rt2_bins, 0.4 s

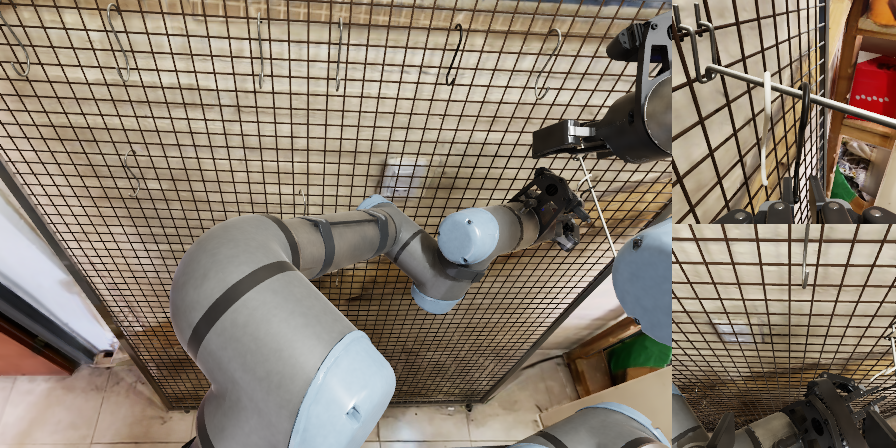R 376 -357 1542, 53 2 -85, 1 -100 -2, 87. L 428 -492 1324, 39 -84 -38, -90 -43 2, 15. Camera -7 -9 1943, 56 -8 -83, -5 -100 6

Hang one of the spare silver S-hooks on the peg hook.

0 128 128 128 128 128 128 2 117 149 142 122 125 128 178
